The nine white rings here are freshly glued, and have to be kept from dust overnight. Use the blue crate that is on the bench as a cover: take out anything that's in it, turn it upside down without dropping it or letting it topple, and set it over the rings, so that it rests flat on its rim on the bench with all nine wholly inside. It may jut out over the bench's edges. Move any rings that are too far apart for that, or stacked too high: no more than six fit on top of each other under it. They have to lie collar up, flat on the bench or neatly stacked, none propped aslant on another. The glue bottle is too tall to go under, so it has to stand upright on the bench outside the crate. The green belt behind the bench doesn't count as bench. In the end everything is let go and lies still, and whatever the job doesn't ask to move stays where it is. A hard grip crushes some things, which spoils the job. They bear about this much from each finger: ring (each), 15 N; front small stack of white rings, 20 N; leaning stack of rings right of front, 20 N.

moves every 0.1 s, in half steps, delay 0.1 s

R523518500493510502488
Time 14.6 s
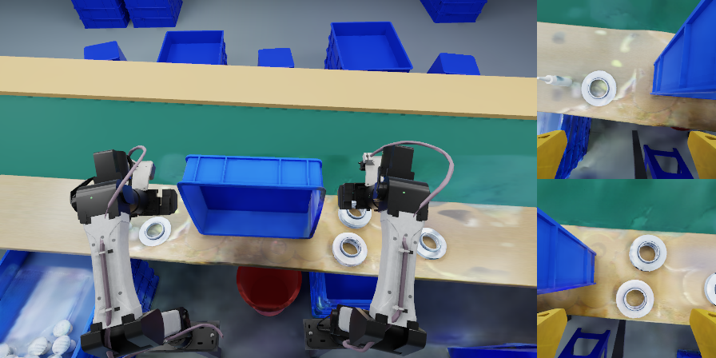C556 R566669350500586551600501498094 L428671349497587549600501504094

R548536500486522505488
R566552501480528507494
R570558502479532509500
R568556500481532509500
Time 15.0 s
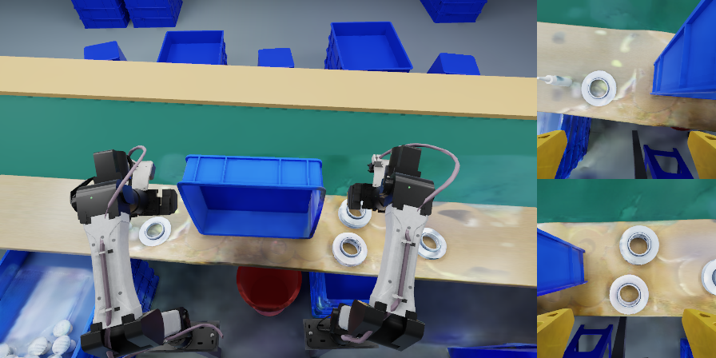C556 R571673350503589546599502490083 L428671349497587549600501504094

R569552498481532509500
R570550500483532508500
R572552501483532508500
R570552500483532508500
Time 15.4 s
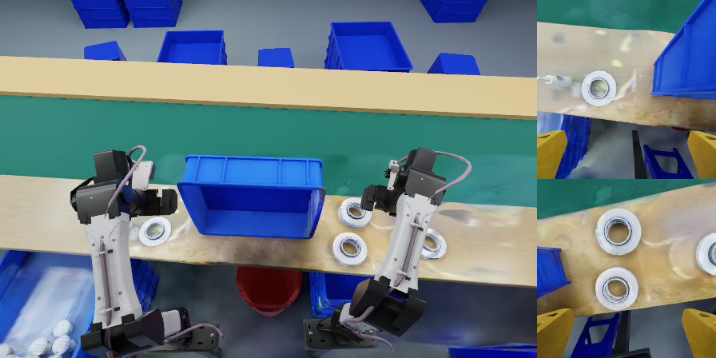C556 R584684350504594533596505472083 L428671349497587549600501504094

R572552501483532508500
R572552501483532508500
R576550504486530507500
R577546506488530505500
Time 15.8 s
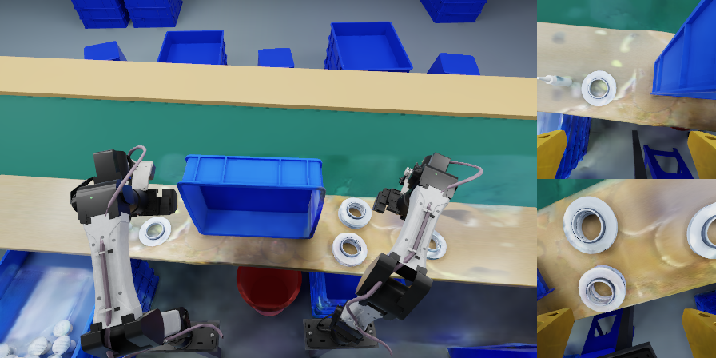C556 R595694349502598520590507457083 L428671349497587549600501504094

R579540507491530504500
R580536509494528500500
R580534509494528498500
R581536507494526498500
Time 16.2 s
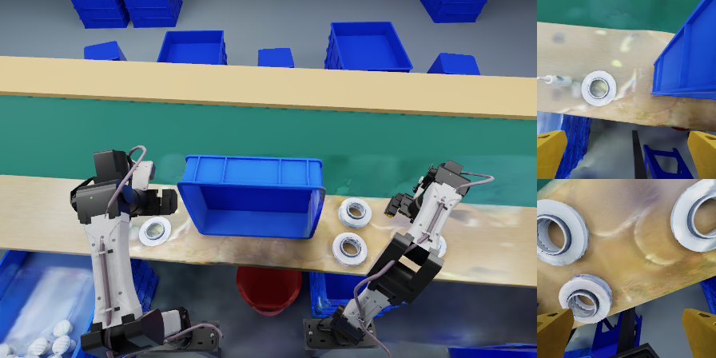C556 R606704349499599511583507445083 L428671349497587549600501504094

R581536507494526498500
R583538508494526498500
R583538508494524498500
R585540506495524497500
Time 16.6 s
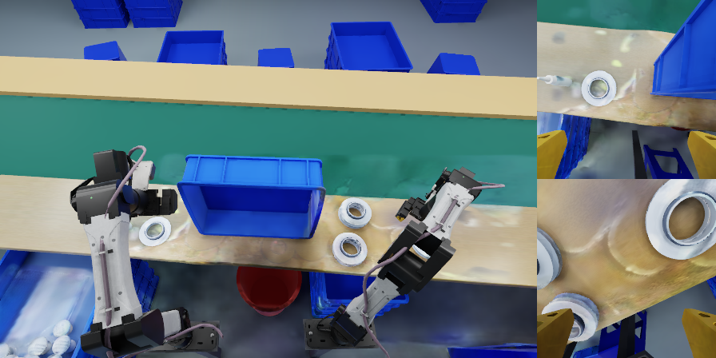C556 R618713349497600505576505435083 L428671349497587549600501504094

R583540506495524495500
R561524506499518496500
R554518506500516494500
R552514508500514494500
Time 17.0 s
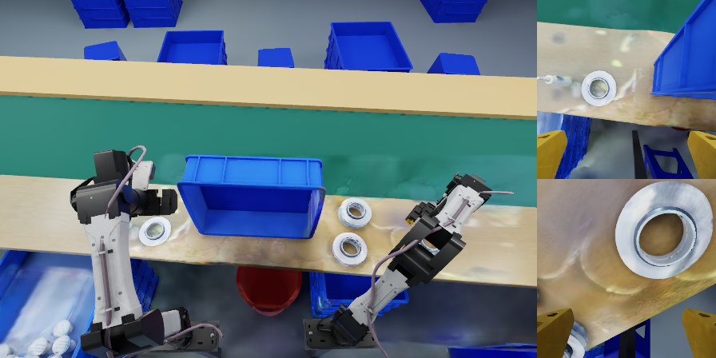C556 R627721349496600501570503428083 L428671349497587549600501504094

R554518508500514494500
R548518505500514494500
R543514503500512494500
R540506506502510492500
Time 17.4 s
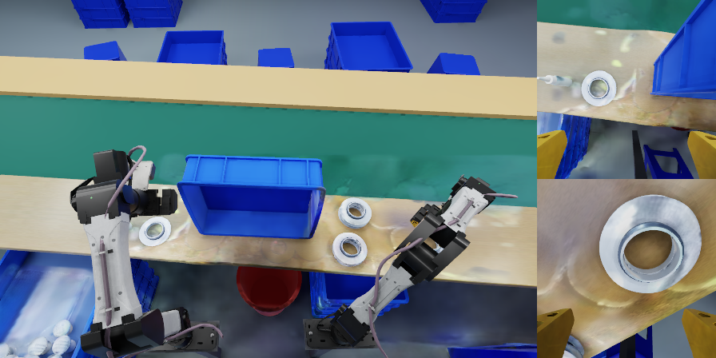C556 R632725349496600499566502425083 L428671349497587549600501504094

R537504508502510492500
R535504507502510494500
R534506505502510494500
R532506504502508494500
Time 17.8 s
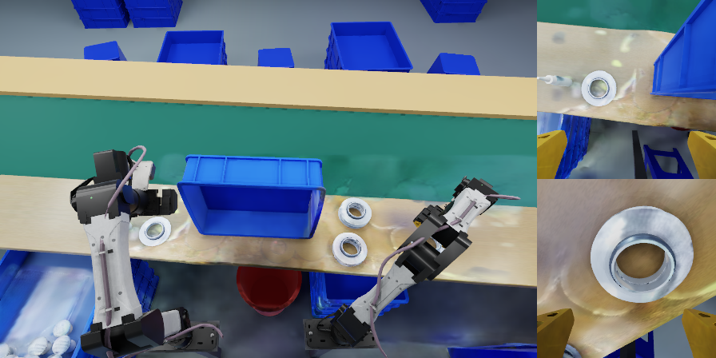C556 R635726349496600499565502424083 L428671349497587549600501504094

R532506504502508494500
R529502506502508492500
R525498507502506492500
R521496506502506494500
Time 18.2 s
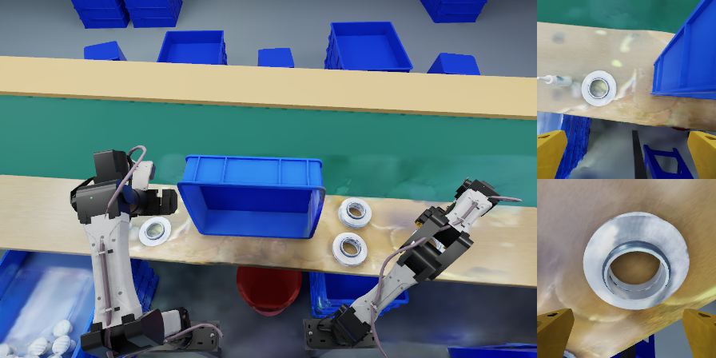C556 R637728349496600498564501423083 L428671349497587549600501504094

R519494505502506494500
R519496505502506494500
R517496505502506494500
R514496504501504496500
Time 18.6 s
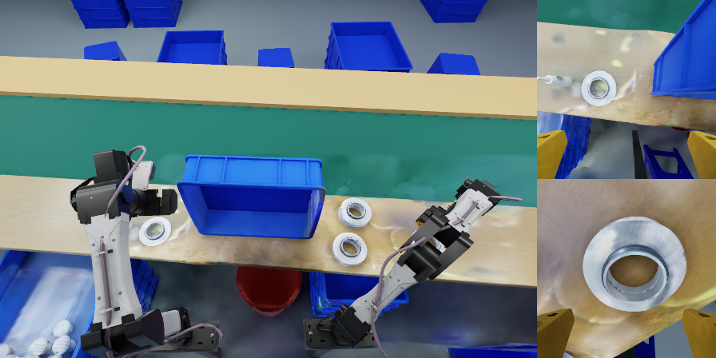C556 R638728349497600499563501422083 L428671349497587549600501504094

R510498503
R506500502
hold
hold
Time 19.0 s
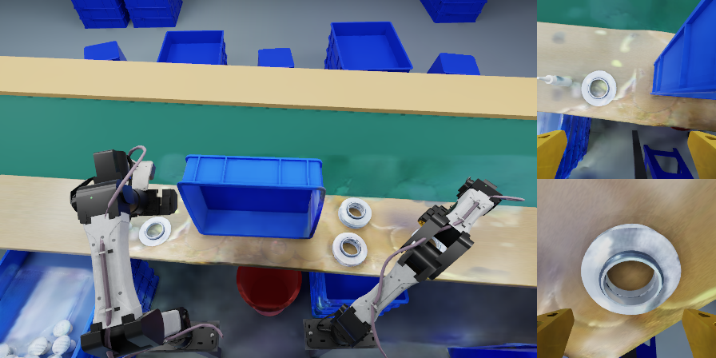C556 R640728349499600499562500421083 L428671349497587549600501504094

R502512501
R504524501
R505534497
R500544492
R491540487494500507500
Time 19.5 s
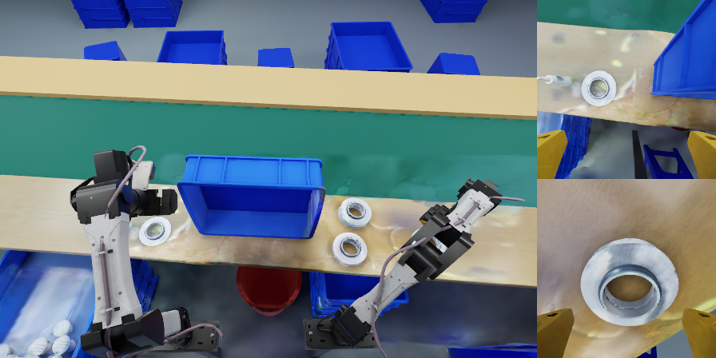C556 R642729351502600502561500421083 L428671349497587549600501504094

R487540486494498507500
R489536489496498507500
R489534489496498507500
R487530488496498507500
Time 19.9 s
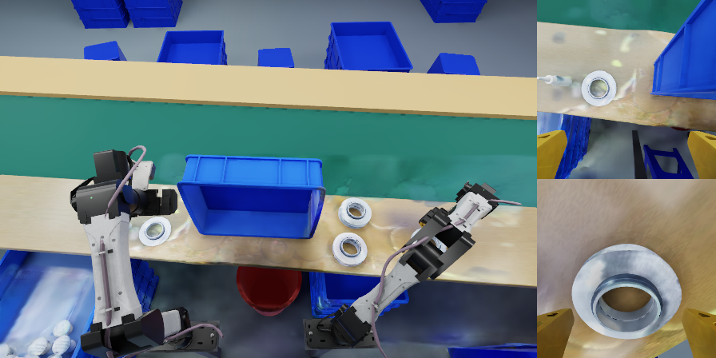C556 R643733351502600501561500421083 L428671349497587549600501504094

R484530490496498507500
R484530490497498505500
R484534490496498507500
R482534489496498507500
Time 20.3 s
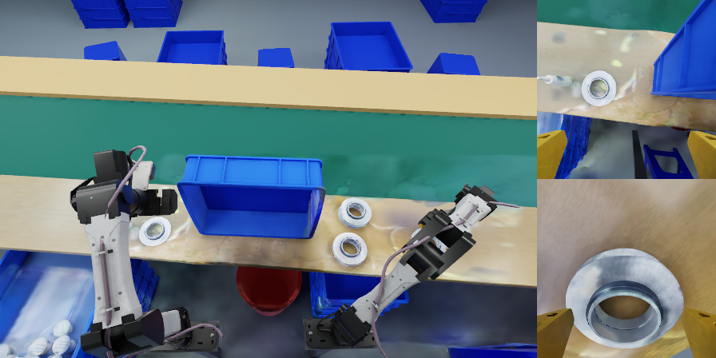C556 R644736350502600501561500420083 L428671349497587549600501504094

R484526491496498507500
R484522490496498507500
R484518490496498507500
R484516490497498505500
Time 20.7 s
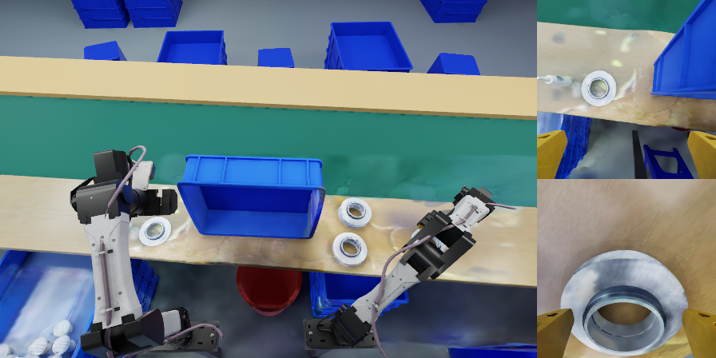C556 R643738350501600501561500420083 L428671349497587549600501504094

R484516490497498505500
R484516490497498505500
R489508493
R494502498
R496500499
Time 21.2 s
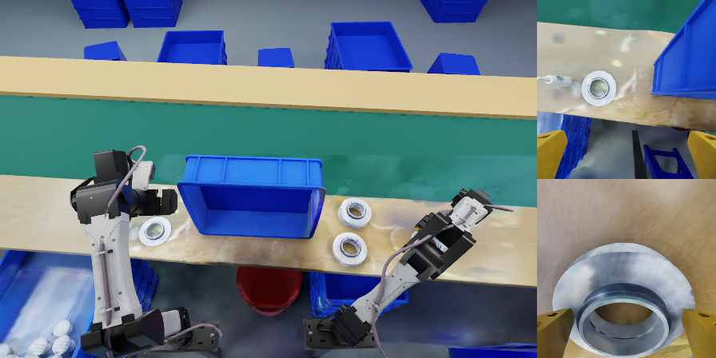C556 R642740349499600499561500420083 L428671349497587549600501504094

hold
hold
hold
hold
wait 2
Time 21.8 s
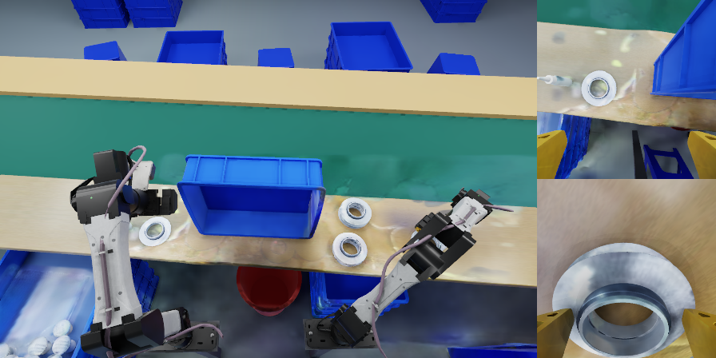C556 R642740349500600500561500420083 L428671349497587549600501504094

hold
R496500499499498502495
R498500499499498502495
R498500499499500502495
R500500500500500500495
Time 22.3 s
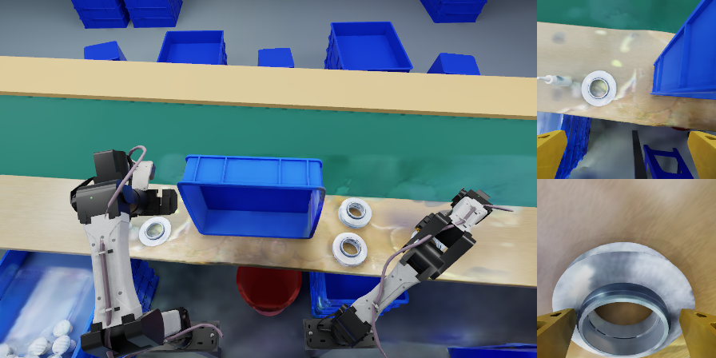C556 R642740349500600500561500421078 L428671349497587549600501504094

R500500500500500500495
R500500500500500500495
R499500502500500500495
R502500501500500500495
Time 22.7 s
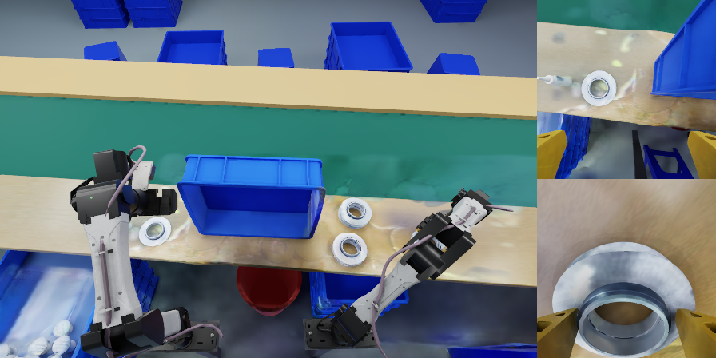C556 R642740349500600500562500421072 L428671349497587549600501504094

R502500501500500500495
R502500501500502500495
R502500501500500500495
R502500501500500500495
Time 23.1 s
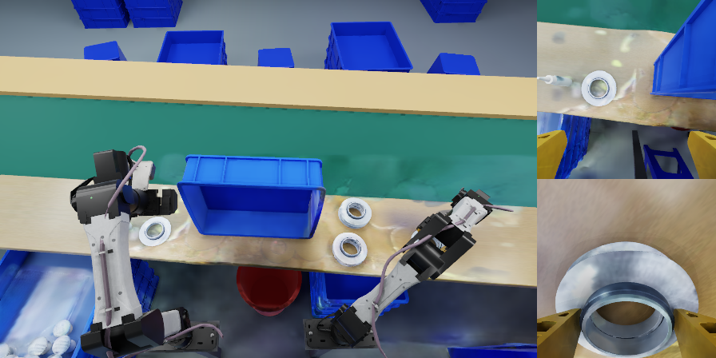C556 R642740349499600500562500421068 L428671349497587549600501504094

R502500501500500500495
R502500501500500500509
hold
hold
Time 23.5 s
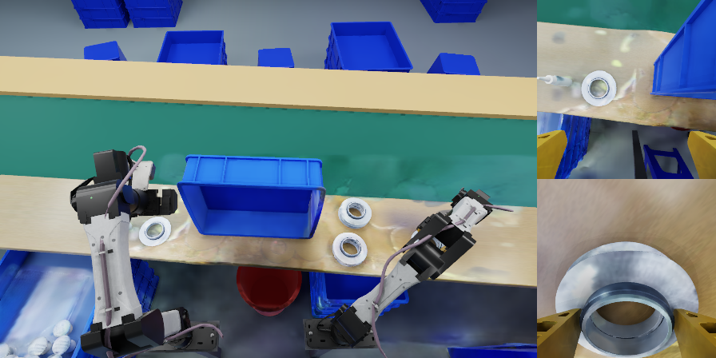C556 R642740349499600500562500421067 L428671349497587549600501504094

hold
R502470501
R502440501
R494422513503498497500
R487418525504494493500
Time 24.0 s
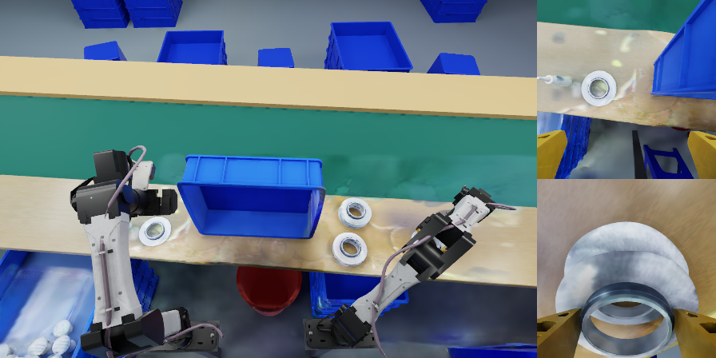C556 R640736348495600497562500421068 L428671349497587549600501504094

R461430531504488493500
R443434543506482491500
R426438546506478491500
R415444539506478493500
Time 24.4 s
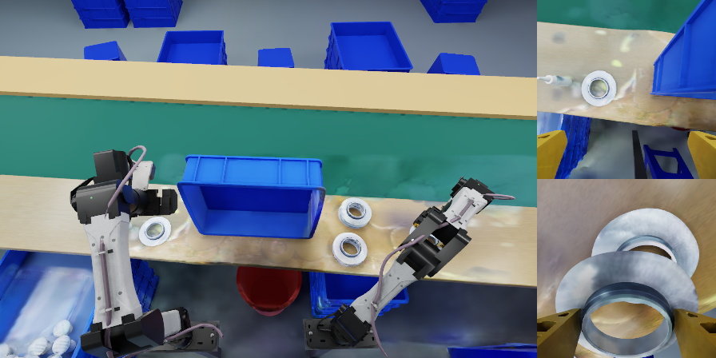C556 R635731350494600495565500424068 L428671349497587549600501504094

R414456535505478495500
R415464531505478495500
R415468533505478495500
R415468533508476494500
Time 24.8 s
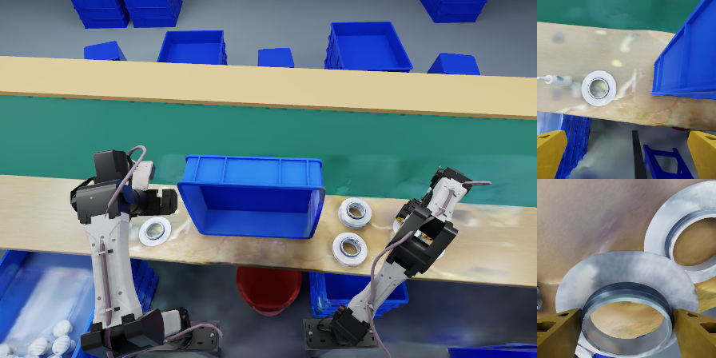C556 R619727355494600493575500434068 L428671349497587549600501504094

R416470535508476492500
R416470535510476492500
R416472535510476492500
R416474535512476493500
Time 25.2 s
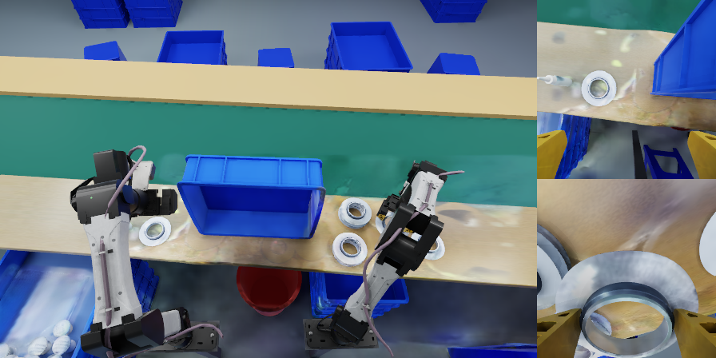C556 R605726360494599492584500446068 L428671349497587549600501504094

R416474534512476493500
R421474531512478493500
R442474524512484493500
R453476523512488495500
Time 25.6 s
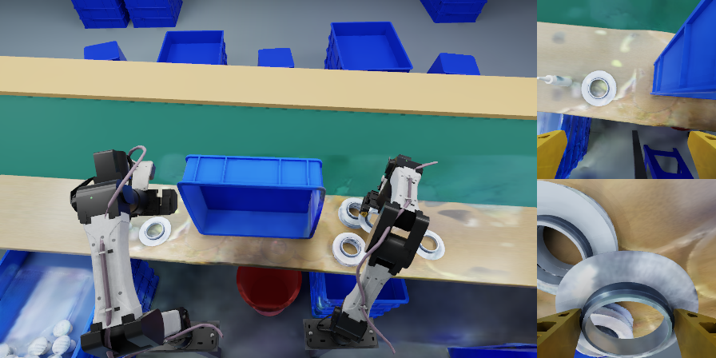C556 R593726363496600492591500458068 L428671349497587549600501504094

R457476520512490495500
R457478520514490495500
R460476518514490495500
R467474516514492495500
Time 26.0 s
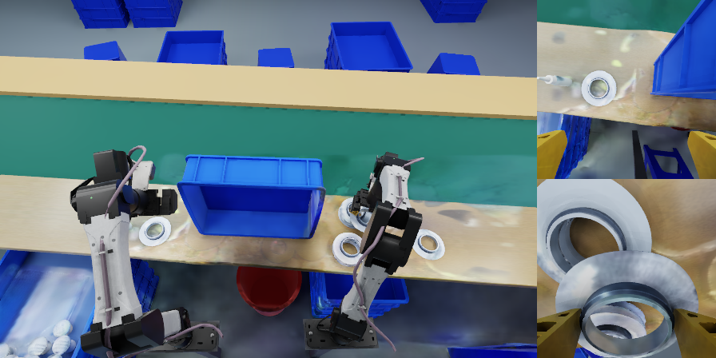C556 R586726365497600493594500465068 L428671349497587549600501504094

R474474514512494495500
R476476514512496495500
R476476512512496495500
R476476512512496495500
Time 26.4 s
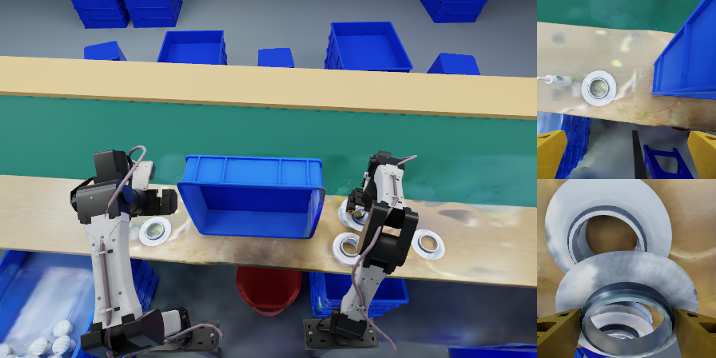C556 R582726367498600493595500470068 L428671349497587549600501504094

R476476512512496495500
R482476512511498497500
R489476510511500497500
R492476508511500497500
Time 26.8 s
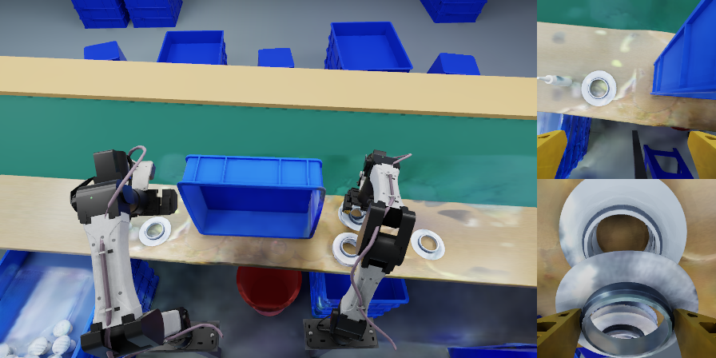C556 R580726367498600494596500472068 L428671349497587549600501504094

R492476508511500497500
R492476508511500497500
R492476508511500497500
R494478507511502497500
R495488505507502498500
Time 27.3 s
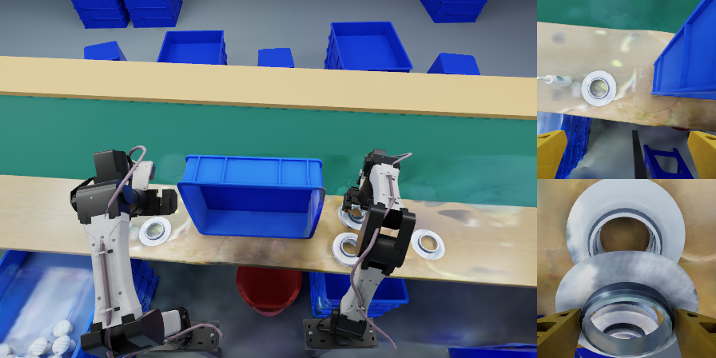C556 R579724368499600497596500472068 L428671349497587549600501504094

hold
hold
hold
hold
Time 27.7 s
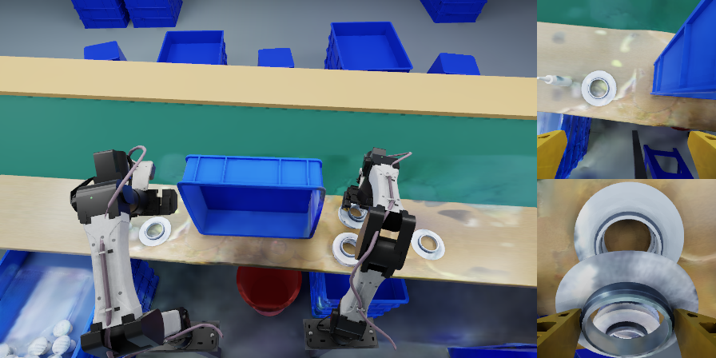C556 R578722368499600499596500472068 L428671349497587549600501504094

R504512509
R505520520
R509528529
R511534538
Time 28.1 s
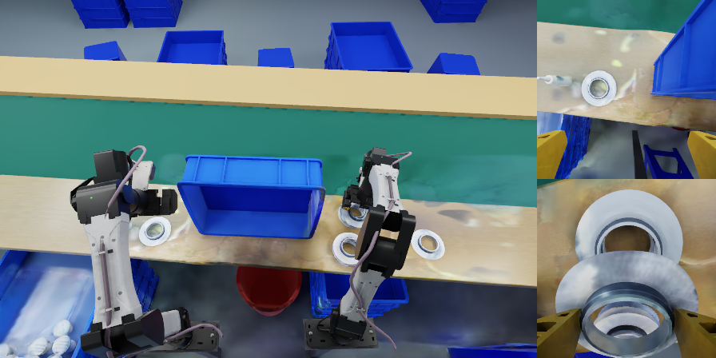C556 R579723370500600501596500471068 L428671349497587549600501504094

R510526534
R509522536
R509518536
R509520536
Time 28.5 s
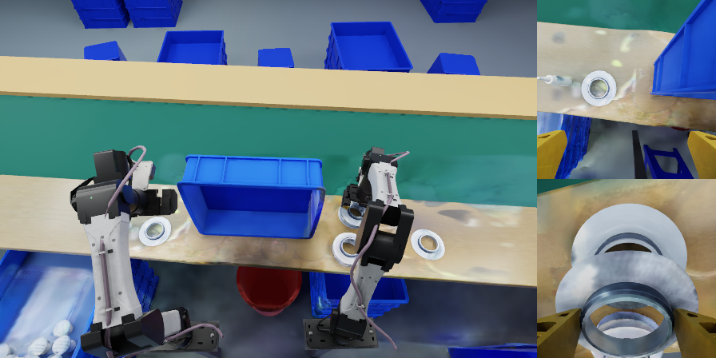C556 R580726373499600499596500471068 L428671349497587549600501504094

R507520527
R507522520
R506522518
R504526516
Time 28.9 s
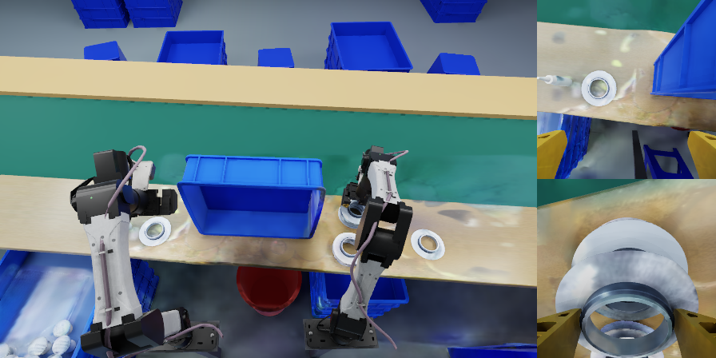C556 R580728375500600500596500471068 L428671349497587549600501504094

R503532511
R502536507
R501534502493500502500
R501530498491500502500
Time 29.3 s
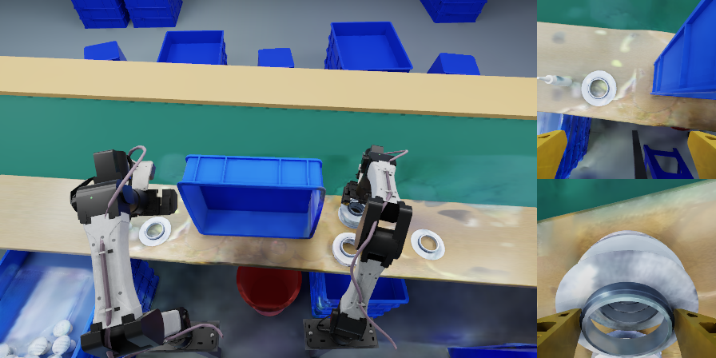C556 R581729377500600503596501471068 L428671349497587549600501504094

R499528496491500502500
R501528498491500502500
R501526498491500502500
R501526498491498502500
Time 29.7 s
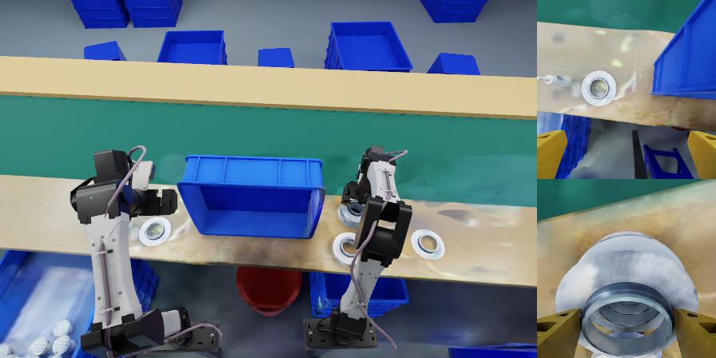C556 R581730377500600502596500471068 L428671349497587549600501504094

R501518498
R500506500
hold
hold
